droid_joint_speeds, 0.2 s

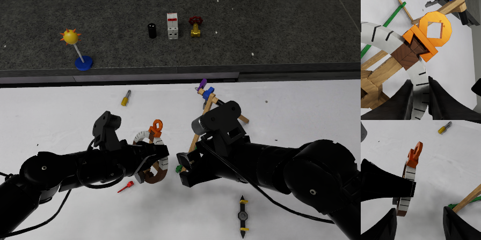R joints 36 75 -70 18 49 2, 259 -53 272, 43 58 -70, 54 -78 -31, 43. L joints -29 81 -52 -71 33 14, 280 12 227, 38 -75 -54, -6 -60 80, 14. Camera 91 -23 710, 48 -2 -88, -5 -100 0

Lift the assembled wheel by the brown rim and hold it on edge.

[0.07, -0.05, 0.14, 0.08, -0.09, 0.19, 0.56, 0.00, 0.00, 0.01, -0.02, -0.01, -0.02, 1.00]
